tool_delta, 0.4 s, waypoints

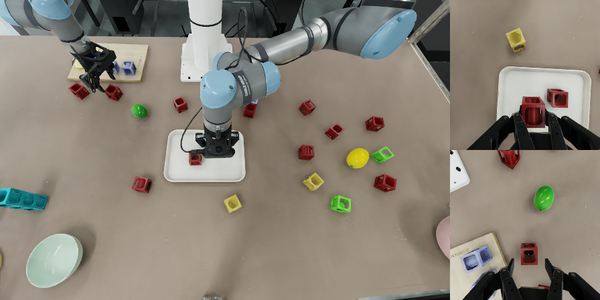R -462 628 574, 0 100 0, -37 0 -93, 72. L 2 611 284, 1 100 0, -100 1 -6, 45. Camera 700, 4 91 41, 100 -5 0

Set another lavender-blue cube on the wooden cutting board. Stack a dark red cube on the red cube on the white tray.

R500500500500500500499 L496586488500500500460
